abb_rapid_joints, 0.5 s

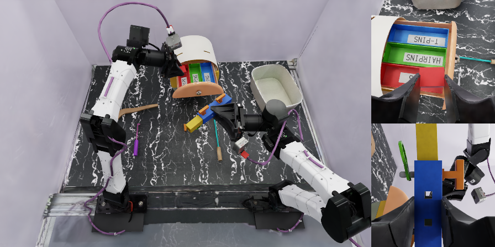R joints 23 58 37 22 -65 -88, 231 -53 312, 4 100 -1, 2 1 100, 32. L joints -16 115 125 -52 53 38, 434 58 313, 21 -89 -40, -98 -22 -3, 31. Camera -178 25 951, 50 2 -86, 0 -100 -3
T_ROB_R: MoveAbsJ [23.0,58.1,36.9,22.2,-64.5,-87.7], vmax, fine, tool0;
T_ROB_R: g_MoveTo 31.9;
T_ROB_L: MoveAbsJ [-15.8,114.5,124.7,-52.2,53.0,37.9], vmax, fine, tool0;
T_ROB_L: g_MoveTo 31.4;

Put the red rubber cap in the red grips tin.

T_ROB_R: g_MoveTo 0.0;
T_ROB_L: MoveAbsJ [-15.1,125.7,132.8,-54.7,58.3,43.5], vmax, fine, tool0;
T_ROB_L: g_MoveTo 0.0;
